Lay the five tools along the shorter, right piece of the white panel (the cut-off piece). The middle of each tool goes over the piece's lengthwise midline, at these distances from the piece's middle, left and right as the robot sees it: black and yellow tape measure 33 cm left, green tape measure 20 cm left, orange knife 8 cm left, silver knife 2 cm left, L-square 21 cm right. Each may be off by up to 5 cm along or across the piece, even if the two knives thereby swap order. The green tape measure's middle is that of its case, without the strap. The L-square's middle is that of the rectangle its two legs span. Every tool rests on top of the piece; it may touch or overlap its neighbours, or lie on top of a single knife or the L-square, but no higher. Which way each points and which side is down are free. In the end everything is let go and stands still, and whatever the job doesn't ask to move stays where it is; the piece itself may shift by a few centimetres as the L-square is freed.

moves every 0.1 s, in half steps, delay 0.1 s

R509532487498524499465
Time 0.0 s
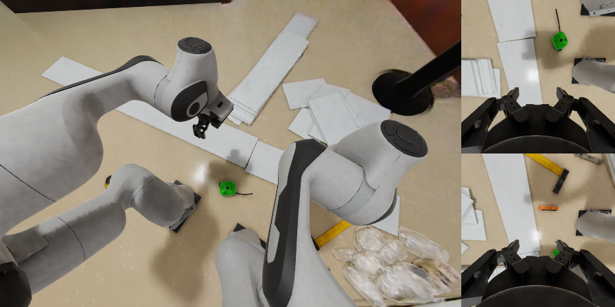C571 R563636272498600498445498416085e500549174 L479639323496600496445494417085e416549228

R518564476498548496465
R526594464496572495465
R529612457495584494480
R528614458492590494500
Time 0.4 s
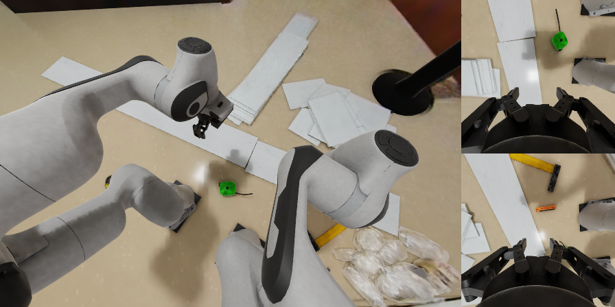C571 R566642269499600498427498431052e498549176 L479639323496600496445494417085e416549228

R526610462491592496500
R525604466491594496500
R522600469491596499500
R521600471493596500500
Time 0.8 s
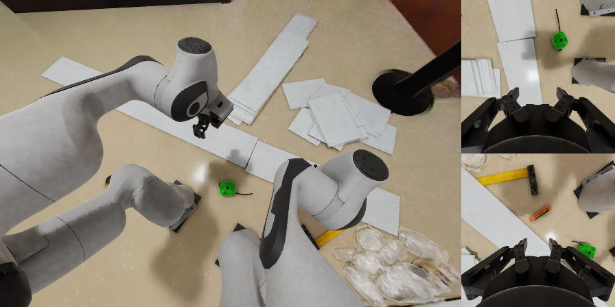C571 R570657263502600494404500472050e497547184 L479639323496600496445494417085e416549228

R521602471493596502500
R522606469493596502500
R522610467492596504500
R523620465494590505500
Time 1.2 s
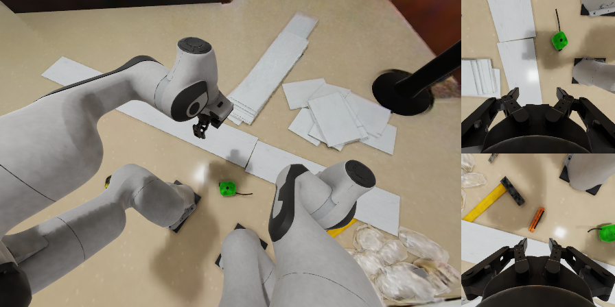C571 R574670257499599490402501519050e502544194 L479639323496600496445494417085e416549228

R524630463494584508500
R522620467497558508500
R518610471498534506500
R510576483499516504500
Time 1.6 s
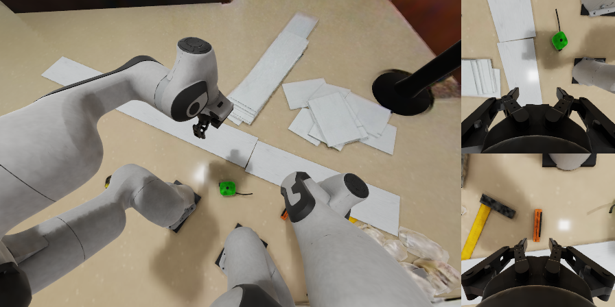C571 R578685251494599489416501554050e515541206 L479639323496600496445494417085e416549228

R505544494498508503500
R503520500
R505506504
R506502502
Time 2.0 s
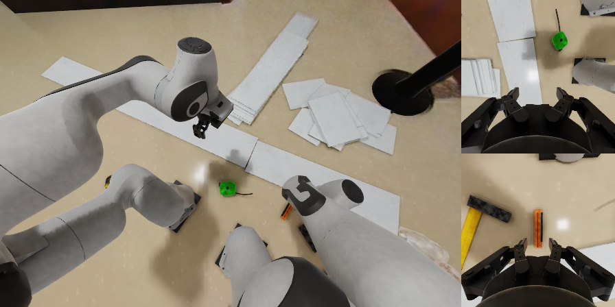C571 R579693250490599489419498558050e524542211 L479639323496600496445494417085e416549228

R503504500
R501504498
R501506498
R501506498
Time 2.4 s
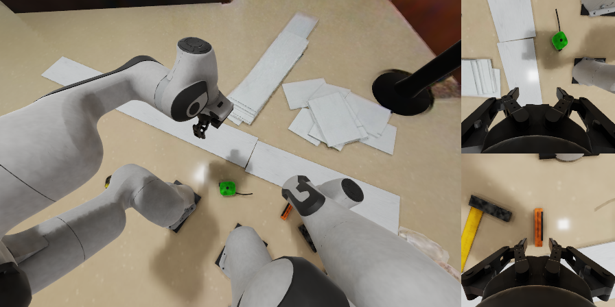C571 R579692250491599489419500559050e524542211 L479639323496600496445494417085e416549228

R501504498
R502504501
hold
hold
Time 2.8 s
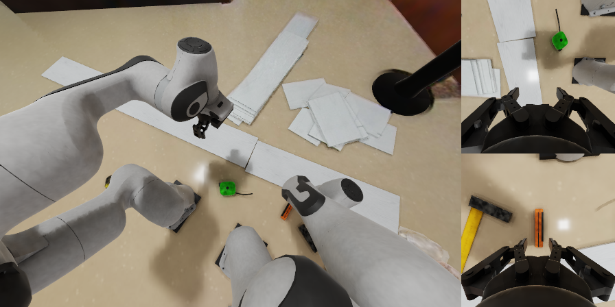C571 R579693250491599488419500559050e525542211 L479639323496600496445494417085e416549228

hold
hold
R484512481
R467526464
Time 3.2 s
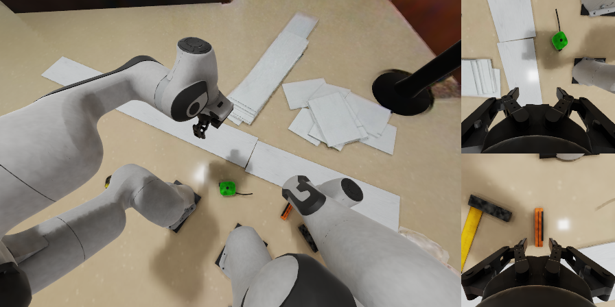C571 R579693250491599489419500559050e525542212 L479639323496600496445494417085e416549228

R460540456
R459548455
R472548467
R483544480
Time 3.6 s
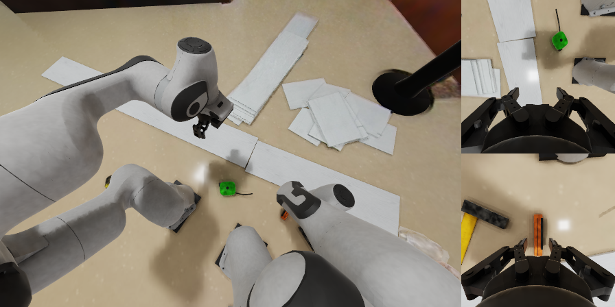C571 R575698246491599488419500558050e527542212 L479639323496600496445494417085e416549228

R491538489
R495532494
R496526495
R498520496
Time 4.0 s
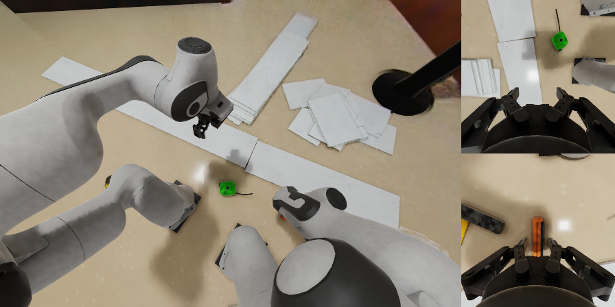C571 R574704244492599488419500558050e534544215 L479639323496600496445494417085e416549228

R501512498
R502506497
R504502498
R504500495
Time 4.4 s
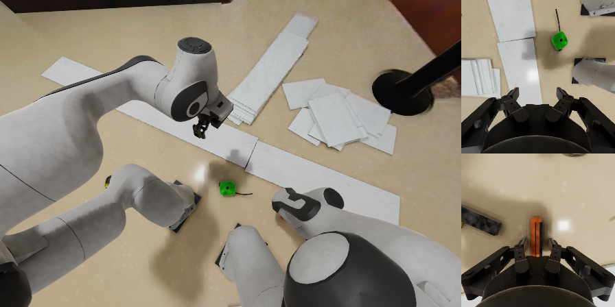C571 R573706244491599489419499558050e537544216 L479639323496600496445494417085e416549228

R504498495
R504498495
R504498495
R504498495
R502498497
hold
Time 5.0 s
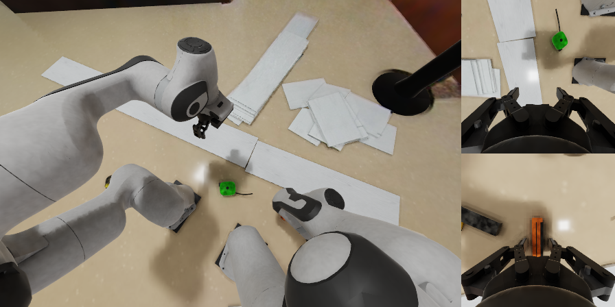C571 R574706244491599489419499559050e537544216 L479639323496600496445494417085e416549228

hold
hold
R499498502500500500460
R499498502500500500460
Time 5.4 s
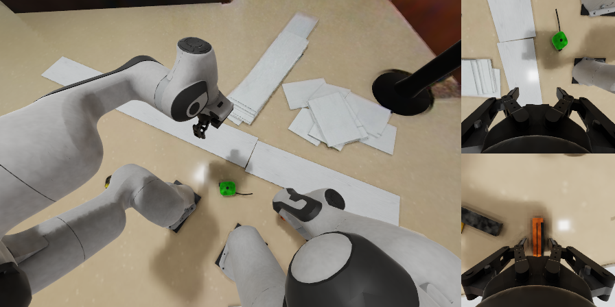C571 R574706244491599489419499559050e537544216 L479639323496600496445494417085e416549228

R499498502500500500460
R497498500500500500465
R500500500500500500476
R500500500500500500476
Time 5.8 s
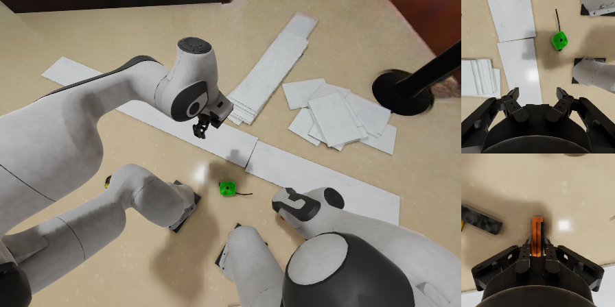C571 R574705244492599489419500558024e536544216 L479639323496600496445494417085e416549228

R500500500500500500476
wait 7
R500472503
R500442503
R522412531500496500490
R541388560500492500490
R564404599501490498490
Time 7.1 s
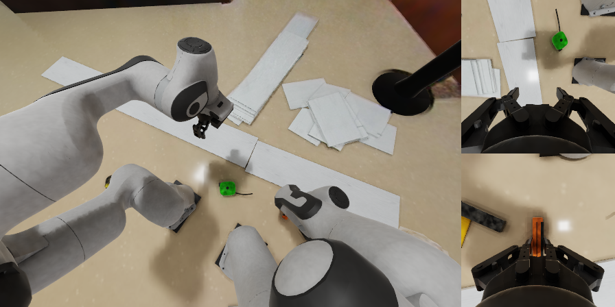C571 R576700245491599488418500558024e532543214 L479639323496600496445494417085e416549228

R574432629503488500490
R578466644502486504490
R580496648501486508490
R577520638499488509490
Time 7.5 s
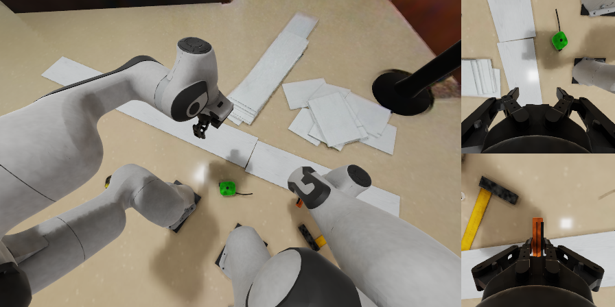C571 R589687262497599489415503552024e529543214 L479639323496600496445494417085e416549228

R574536629497490510490
R559548605496494509490
R546552586496496509490
R526554559495498506490
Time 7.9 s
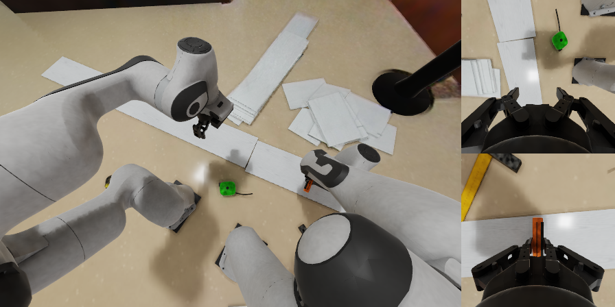C571 R601690279495599490412501547024e544548223 L479639323496600496445494417085e416549228

R514554538495498504490
R503546520
R499538512
R497530510
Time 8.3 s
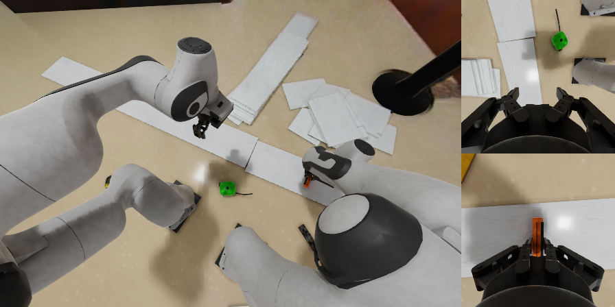C571 R603698284493599488411500546024e553553228 L479639323496600496445494417085e416549228

R500524510
R500520510
R500518510
R500512510
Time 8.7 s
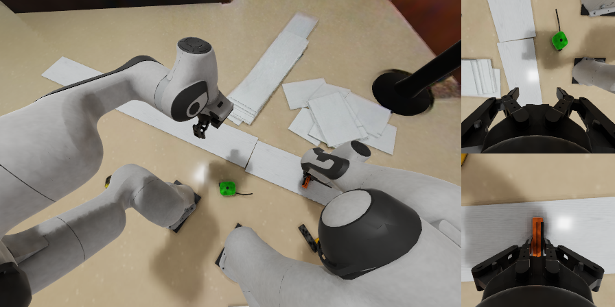C571 R603701284493599488411500545024e555555229 L479639323496600496445494417085e416549228

R499508512
R499506512
R497504510
R499504509
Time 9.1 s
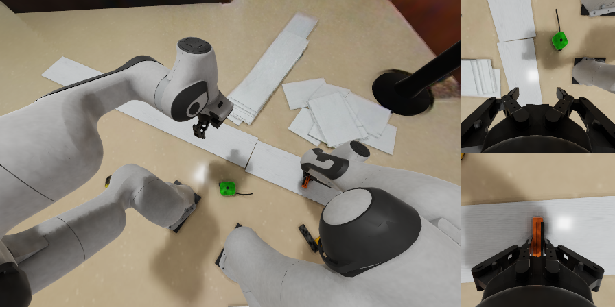C571 R604702284493599488411500545024e555555230 L479639323496600496445494417085e416549228

R499504509
R498504506
hold
hold
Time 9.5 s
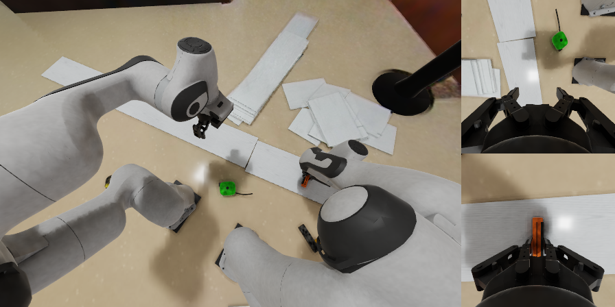C571 R603702285494599487411500546024e555555231 L479639323496600496445494417085e416549228

hold
hold
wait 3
R500498500500500500526
R500498500500500500526
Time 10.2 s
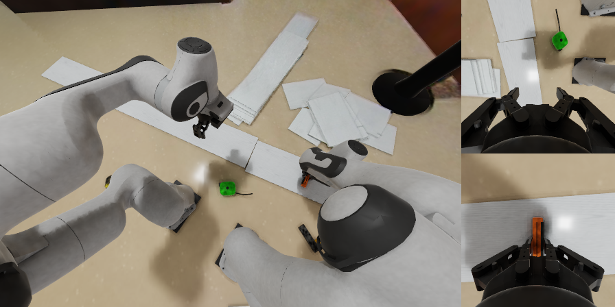C571 R603703285494599487411500546024e555556231 L479639323496600496445494417085e416549228

R501460496502500501526
R499420492502502501519
R496394448502504501506
R486378403500508503500
